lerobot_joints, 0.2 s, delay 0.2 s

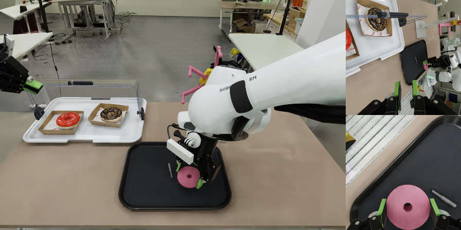R joints 22 -3 19 -138 29 132 -113, 308 -48 49, -24 25 -94, 69 72 1, 74. L joints -7 -3 36 -116 -48 86 46, 492 431 254, 3 -82 -58, -12 -57 81, 23. Camera -56 14 581, 79 -2 -62, -1 -100 2
{"right_j1.pos": 22.5, "right_j2.pos": -3.5, "right_j3.pos": 19.4, "right_j4.pos": -138.5, "right_j5.pos": 28.8, "right_j6.pos": 132.1, "right_j7.pos": -112.8, "right_grip.pos": 85, "left_j1.pos": -7.0, "left_j2.pos": -2.9, "left_j3.pos": 35.7, "left_j4.pos": -115.7, "left_j5.pos": -48.1, "left_j6.pos": 86.1, "left_j7.pos": 45.9, "left_grip.pos": 27}

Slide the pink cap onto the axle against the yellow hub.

{"right_j1.pos": 22.2, "right_j2.pos": -6.6, "right_j3.pos": 18.9, "right_j4.pos": -137.2, "right_j5.pos": 28.1, "right_j6.pos": 127.4, "right_j7.pos": -111.3, "right_grip.pos": 39, "left_j1.pos": -7.0, "left_j2.pos": -2.9, "left_j3.pos": 35.7, "left_j4.pos": -115.7, "left_j5.pos": -48.1, "left_j6.pos": 86.1, "left_j7.pos": 45.9, "left_grip.pos": 27}
